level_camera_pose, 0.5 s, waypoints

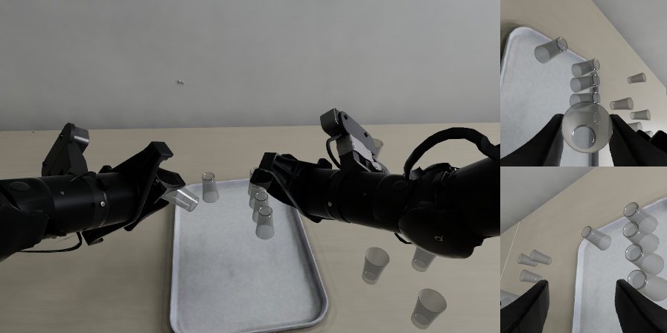R 28 317 352, -62 45 64, 68 72 15, 50. L -118 307 335, 47 53 71, 66 -74 12, 32. Camera 462, -1 63 78, 100 2 0
R507579338438545564568572515050 L470577334547553571566426512032

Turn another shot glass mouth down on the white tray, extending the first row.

R500579338430533563537592492051 L481576336559537572534408520028
